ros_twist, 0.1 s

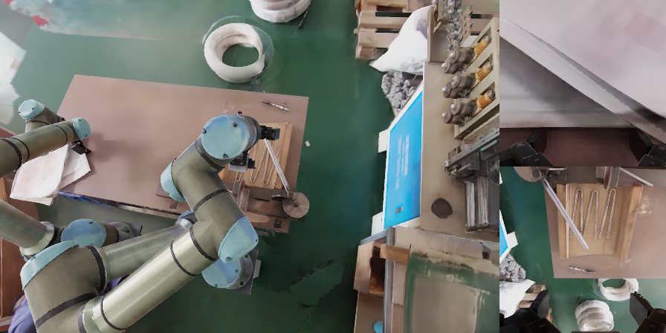R 372 -288 421, 48 2 -88, -3 100 1, 88. L 382 543 4, 0 -1 -100, 78 63 -1, 87. Camera 40 -428 1130, 30 17 -94, 20 -97 -11

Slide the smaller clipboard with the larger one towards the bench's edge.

right_twist: {linear: {x: 0.000, y: 0.000, z: 0.000}, angular: {x: 0.00, y: 0.00, z: 0.00}}
right_gripper: {position: 0.088}
left_twist: {linear: {x: -0.005, y: 0.011, z: 0.001}, angular: {x: 0.00, y: 0.00, z: 0.00}}
left_gripper: {position: 0.087}
